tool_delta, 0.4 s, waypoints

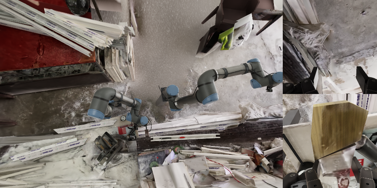R -84 1629 -33, -36 93 -12, 8 -10 -99, 51. L 1094 1238 301, 47 88 1, 14 -9 99, 62. Camera 1638, 0 98 18, 100 0 0

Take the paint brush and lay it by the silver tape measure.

R461468535504498478460 L500500500500500500499
